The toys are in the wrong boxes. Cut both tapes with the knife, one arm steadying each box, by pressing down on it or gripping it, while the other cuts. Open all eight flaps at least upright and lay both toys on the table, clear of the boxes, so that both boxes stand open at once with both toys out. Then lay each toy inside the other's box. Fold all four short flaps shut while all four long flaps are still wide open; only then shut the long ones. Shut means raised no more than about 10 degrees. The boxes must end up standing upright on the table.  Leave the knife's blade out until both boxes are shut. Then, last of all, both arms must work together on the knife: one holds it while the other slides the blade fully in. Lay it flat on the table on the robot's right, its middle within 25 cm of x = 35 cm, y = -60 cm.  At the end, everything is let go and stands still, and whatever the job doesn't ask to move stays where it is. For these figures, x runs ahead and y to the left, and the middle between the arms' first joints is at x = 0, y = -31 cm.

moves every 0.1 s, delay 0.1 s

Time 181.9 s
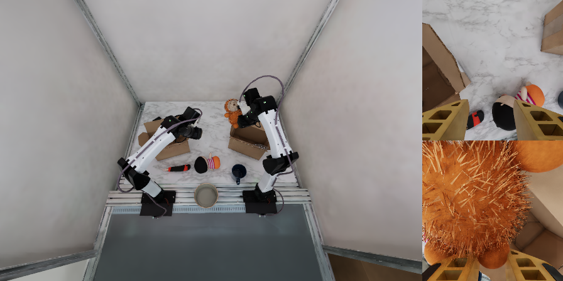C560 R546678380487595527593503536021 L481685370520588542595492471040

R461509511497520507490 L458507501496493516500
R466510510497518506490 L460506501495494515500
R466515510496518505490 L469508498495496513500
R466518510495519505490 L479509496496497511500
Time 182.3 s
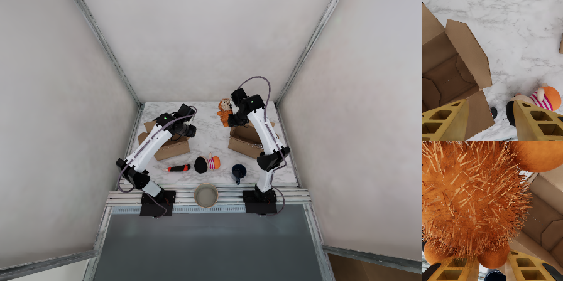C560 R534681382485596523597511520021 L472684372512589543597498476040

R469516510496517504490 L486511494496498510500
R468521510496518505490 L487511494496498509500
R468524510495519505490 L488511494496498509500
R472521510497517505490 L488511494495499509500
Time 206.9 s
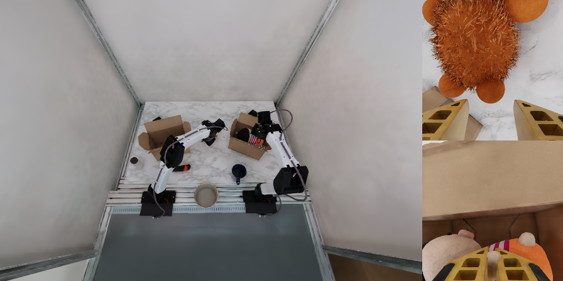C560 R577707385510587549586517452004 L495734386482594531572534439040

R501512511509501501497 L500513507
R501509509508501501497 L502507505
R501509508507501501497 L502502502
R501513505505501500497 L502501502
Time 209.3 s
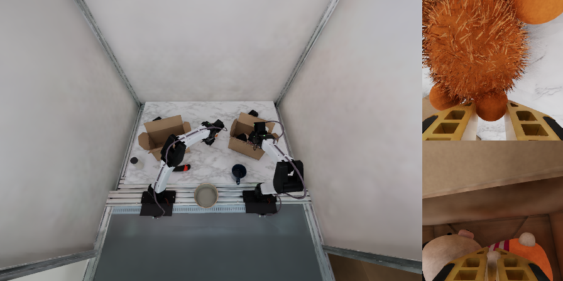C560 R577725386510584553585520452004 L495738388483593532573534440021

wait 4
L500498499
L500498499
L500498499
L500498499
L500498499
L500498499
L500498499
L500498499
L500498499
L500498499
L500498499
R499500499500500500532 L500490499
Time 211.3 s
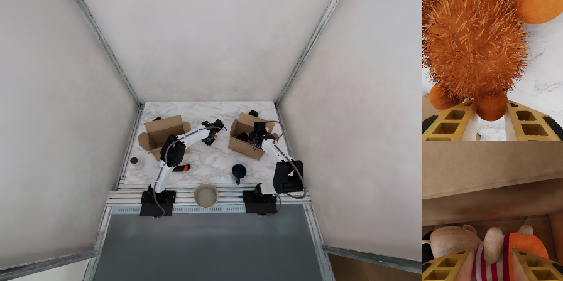C560 R577725386510584553585520452034 L494737388483594530572533439021

L495440500502509500490
L493436501502511499490
L494450501502509500490
L493453500502509500490
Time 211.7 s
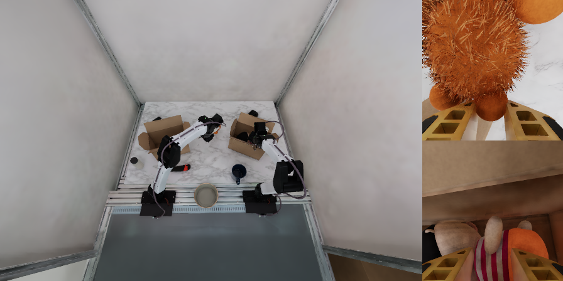C560 R577725386510584553585520452034 L493722388486594531568532434021

L492453498501510500490
L493447499502511499490
L494453500503509498490
R500495500 L491451500504509497490
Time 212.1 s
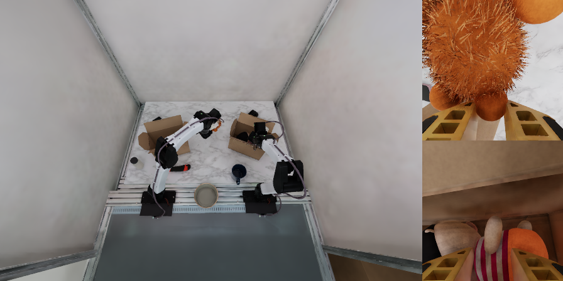C560 R577725386510584553585520452034 L491712387490594532562531428021

R500491499 L488451498503510497490
R500486499499500500500 L486447498503511497490
R500486499 L490455499504509497490
R500480497 L486456497504509497490
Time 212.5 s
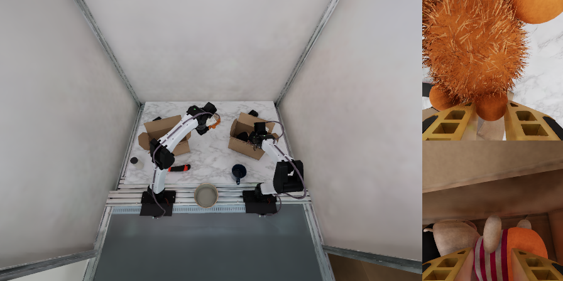C560 R577725385510585552585519452034 L487700387494594534557531424021

R500475496499500500500 L482458494503510497490
R500471494498500500500 L477454495503511497490
R500473496 L483460497504508497490
R500466495498500500500 L474458493504511496490
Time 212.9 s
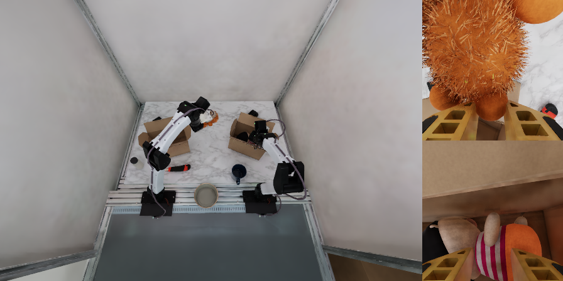C560 R577722384511586550585518451034 L481690386499594535551530420021

R501460493 L464458488502514496490
R501454494 L455463486501514497490
R501456494 L453472485500513499490
R501461491 L460483484498514500490
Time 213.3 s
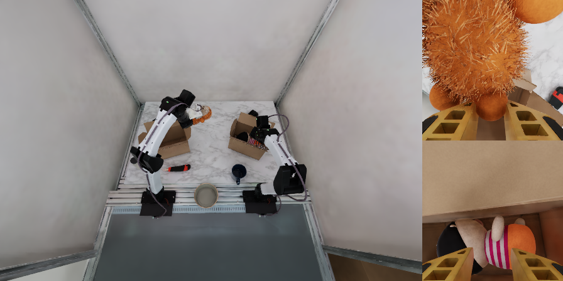C560 R577712385510586550585518451034 L467678384505593537546531417021

R501473491 L478494488497513501490
R501473492 L478499490497512501490
R501471492 L474501489497512501490
R501464494 L465499488497512501490
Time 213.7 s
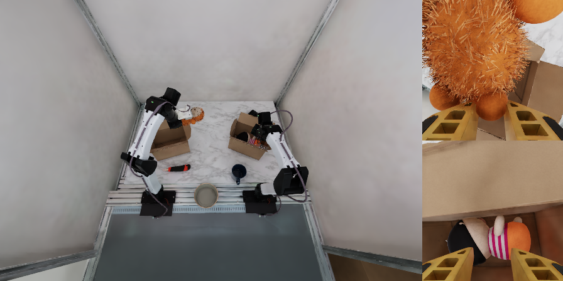C560 R577705384510586549585518451034 L456676381508594534538528412021

R501470495 L473495491499510500490
R501470497500500500500 L475498490499511500490
R501470499501500500500 L474504489498511501490
R500463504503500500500 L466508488497511501490
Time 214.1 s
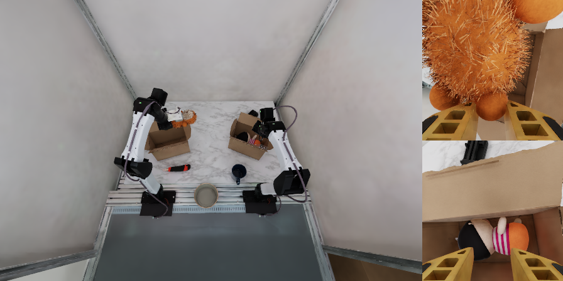C560 R577696385510585551585519451034 L445676378508595531532527409021

R500472504 L474504492499509501490
R501486501 L479508493497510501490
R501498497496500499500 L481514493495510501490
R501500497496500499500 L478520492493510501490
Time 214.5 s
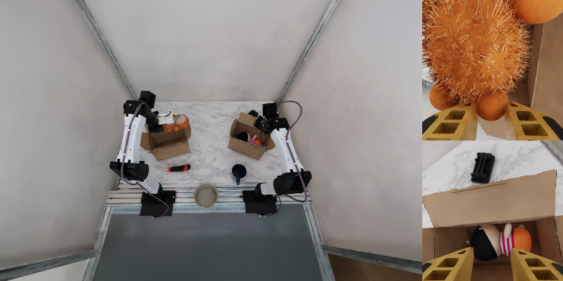C560 R577688386510583556585522452034 L434680374507596526526524406021

R501498498 L479517494495508501490
R501496499 L486514496496506501490
R501496499 L492511498497505500490
R501498499 L494510500498503500490
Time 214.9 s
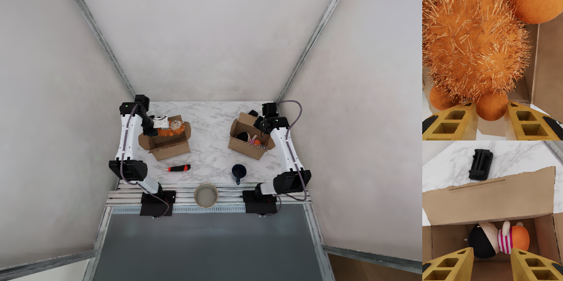C560 R577688386510584554585521452034 L426687372506598517522515404021

L494509502498502500490
L495508503
L496507504500502500490
L496508504499501500490
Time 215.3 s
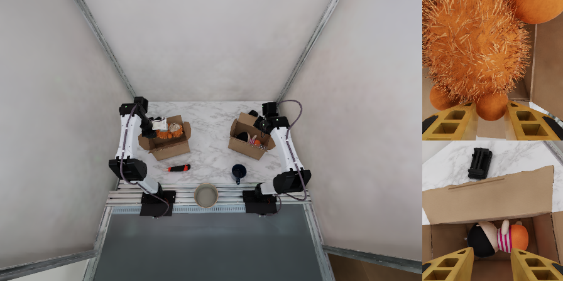C560 R577688386510584553585520452034 L423690370506599513521512403021

L496506504
L496506504499501501490
L496506504
L498504504
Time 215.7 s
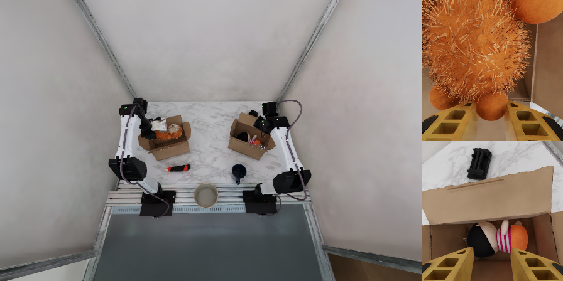C560 R577688386510584553585520452034 L422692370506599512521510403021

L498503505
L499502505
L499502505
L499502505
L499502505
L499502504
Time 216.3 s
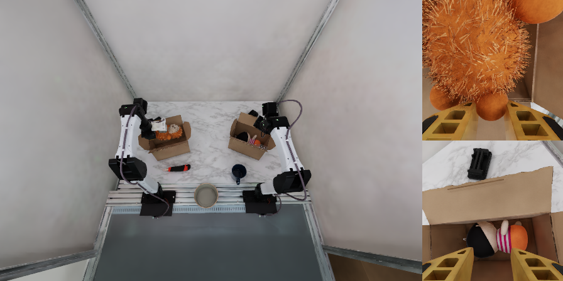C560 R577688386510584553585520452034 L422692370506599512520510403021

L499502504
L499502503
L499502503
L499502502
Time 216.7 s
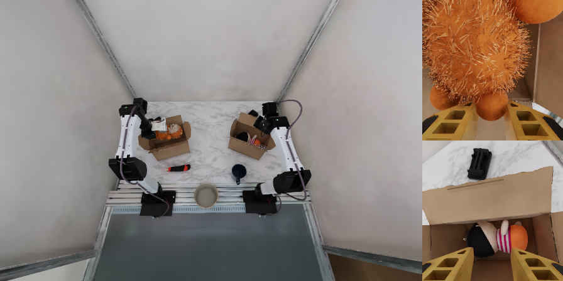C560 R577688386510584553585520452034 L422692370506599512520511403021

L499501502
hold
hold
hold
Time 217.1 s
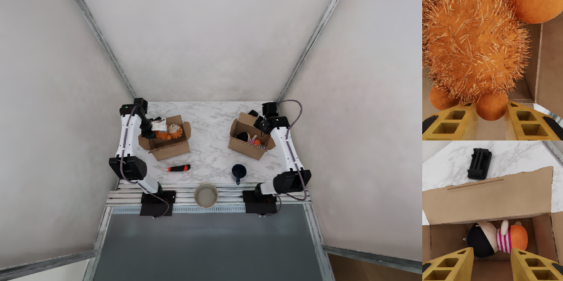C560 R577688386510584553585520452034 L421693371505599511520510402021

hold
hold
hold
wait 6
R510499489496498498517 L501507498497500500490
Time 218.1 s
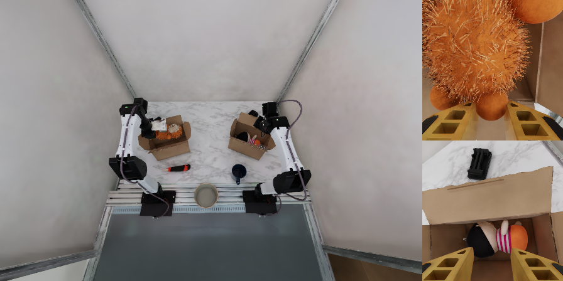C560 R577688386510584553585520452034 L421693371505599512520510403021

R519499477492495497517 L501515496493500500490
R523499471490494496510 L501520495492500500490
R523499463488490496525 L501527495488499500490
R521496458488487496525 L501533495486499501490
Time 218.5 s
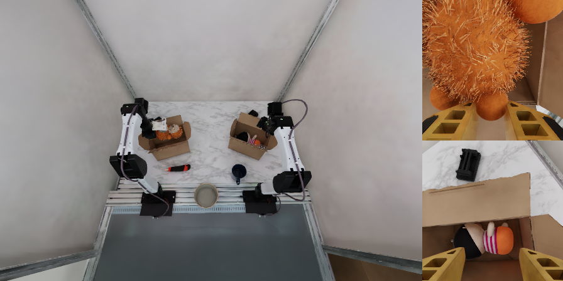C560 R585688383514586548586513451056 L421695372505599509520508402021

R519494459490487497514 L501534494485498501490
R516501458491490499500 L501537497488498502490
R513510457492493501500 L501538501492497502490
R508515461492495503500 L501534502495497502490
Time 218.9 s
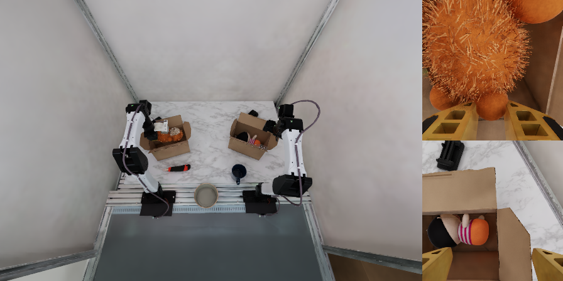C560 R595686374517589543589505455074 L420704373504600498520497402021

R500517469492495504500 L502538503499498502490
R492513481494495504500 L502541503502499502490
R489511487495495504500 L503532501502499502490
R489510487496497504500 L504526499503499502490
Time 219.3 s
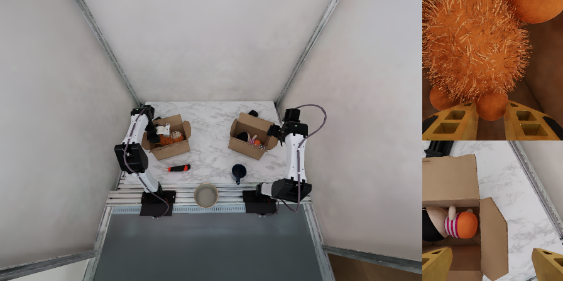C560 R599688368517590541590502457074 L420715373503600495521495402021

R490509487496497505500 L504521497503499501490
R490509487496498505500 L505521493
R491507490497498504500 L504516492
R494504493498499503500 L504511492502499501490
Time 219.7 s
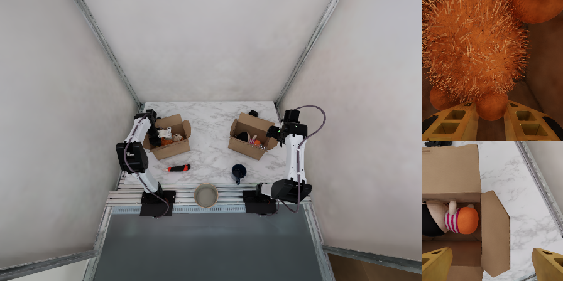C560 R597689366514591539591503458074 L420724373502600496521495402021

R497503496 L504509490
R498501498 L504505490
R500501500 L504504491
L504504492
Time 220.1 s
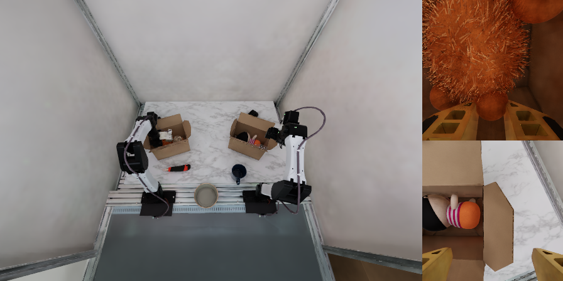C560 R596690365512592538591505459074 L420728373502600496521496402021

L505505491
L505506490
L505504489
L505503488
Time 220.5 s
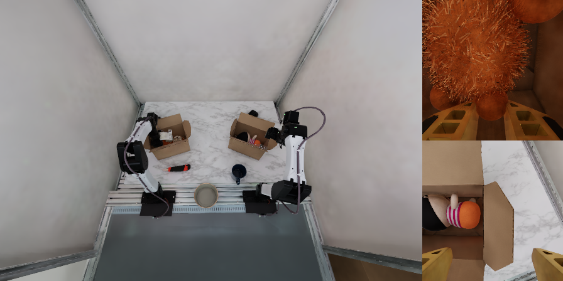C560 R596690365512592538591505459074 L420730374502600498521498402021

L504500489
L504499490
L505499489
L505499489
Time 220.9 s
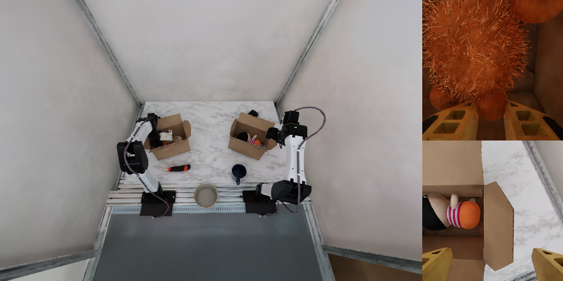C560 R596690365512592538591505459074 L420730373502600498521498402021

L504498491
L502497494
L501498497
L500500497
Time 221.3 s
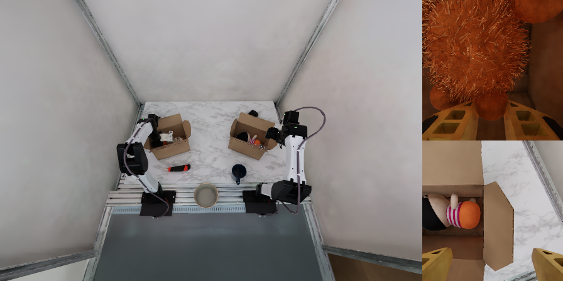C560 R596690365512592538591505459074 L421730372502600498522498402021

L500501497
L500501498
L500501498
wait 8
L500500499500500501516
L500500499500500501516
L500500499500500500514
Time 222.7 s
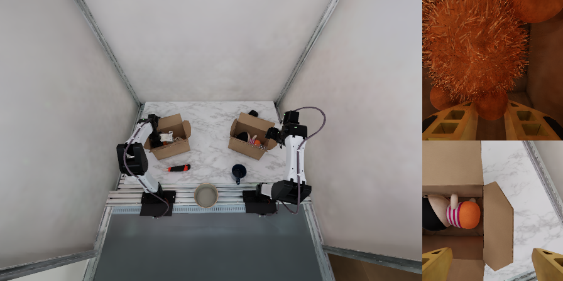C560 R596690365512592538591505459074 L421730371501600498522498403028

hold
hold
hold
L500491497498500500500
L500483495496500500500
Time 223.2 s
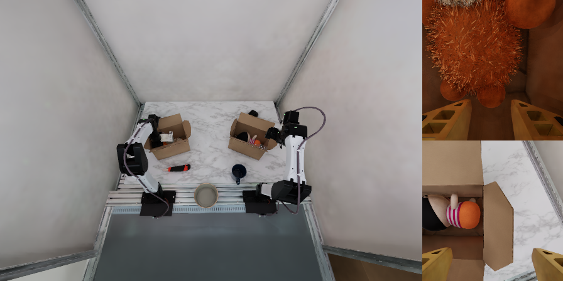C560 R596690365512592538591505459074 L421730371501600497522497402035

L501468489492500499500
L501454487490500498500
L501447492492500498500
L501447496493499498500
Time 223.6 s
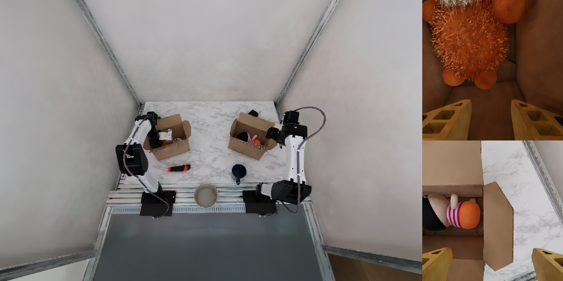C560 R596690365512592538591505459074 L421721369502600492522492403035

L500451501500500498500
L501456505506501497500
L500465501508498496500
L500464500512495494500
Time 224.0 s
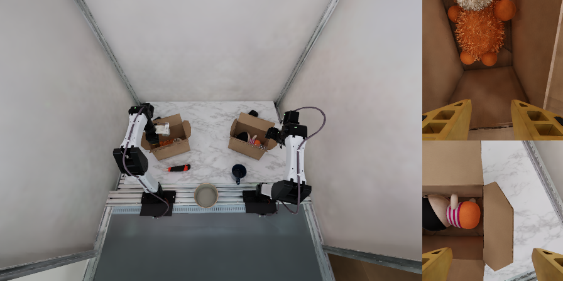C560 R596690365512592538591505459074 L421706370501600496522495403035

L498468499513488492500
L495474501512481490500
L493482502510476489505
L494488503508474488505
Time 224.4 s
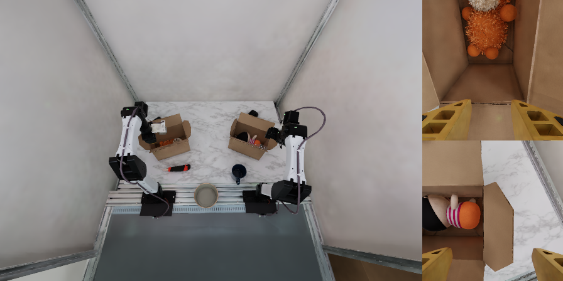C560 R596690365512592538591505459074 L419697368505600506532504405036

L494490503509473487509
L494491505510472487507
L493490507511472487510
L493489510512472488507
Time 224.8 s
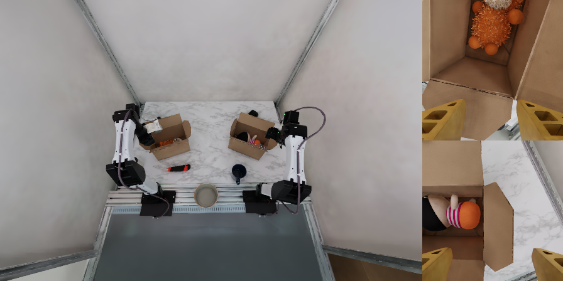C560 R596690365512592538591505459074 L416695364511599512556504417047

L492489511512472488510
L491489512513472488507
L490489512513473488510
L490489512514473488507
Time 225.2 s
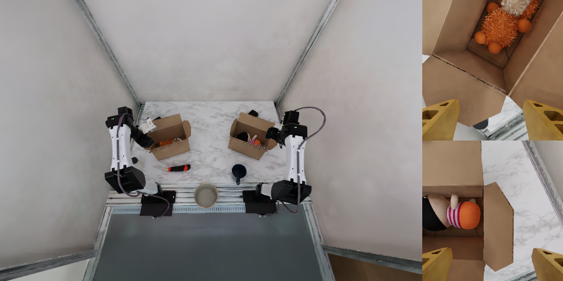C560 R596690365512592538591505459074 L414693361514597521576503436060

L490488513514473488510
L489487513514473488507
L488487514514473489508
L487488514514473489505
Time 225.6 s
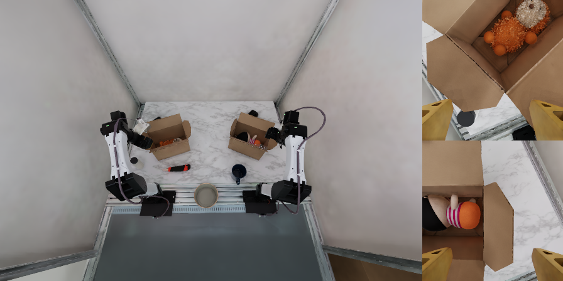C560 R596690365512592538591505459074 L411691360515594531591499459071

L486490513514473489500
L485490514514473489500
L484491515515473489500
L484492516515473489500
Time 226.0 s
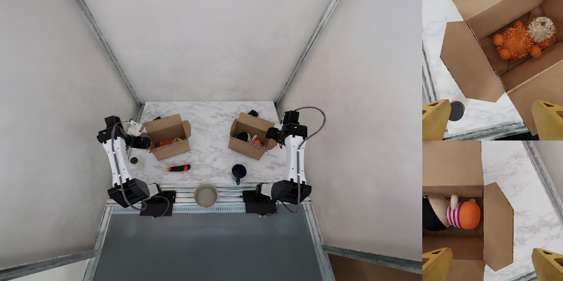C560 R596690365512592538591505459074 L408691358513591540599493485075

L484493517515474488500
L485494519515476489500
L487492520514482492500
L490493520514486494500
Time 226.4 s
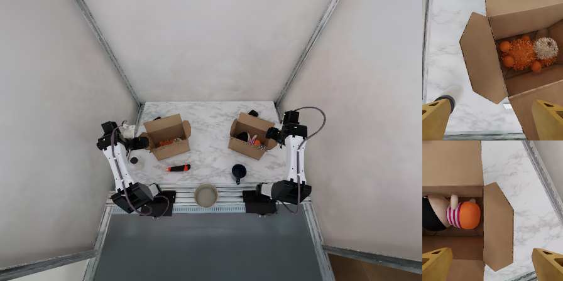C560 R596690365512592538591505459074 L405693357510587548598483510075

L490493519514489495500
L490495516513489496500
L490494516512491497500
L491491517512494499500
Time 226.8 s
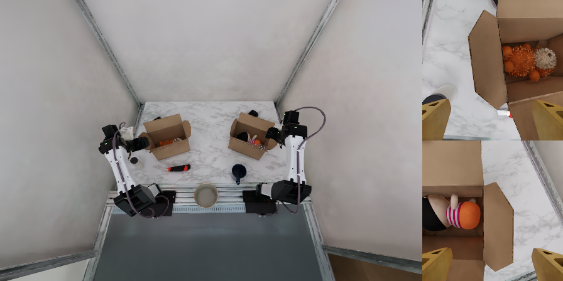C560 R596690365512592538591505459074 L405695357509585552595477521075

L491488518511497500500
L491488518510498501500
L491488517510499501500
L491488517510500501500
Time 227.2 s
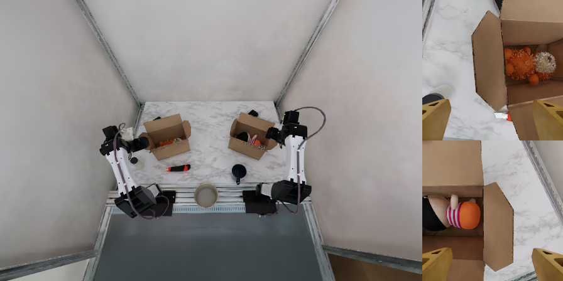C560 R596690365512592538591505459074 L405695357508584553594476524075

L492489515509500501500
L494491512507500501500
L496494509504501501500
L497497506
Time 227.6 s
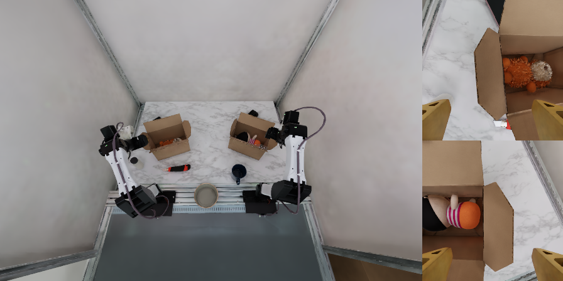C560 R596690365512592538591505459074 L403693360508580559594474523075

L498498503
L498499502
hold
hold
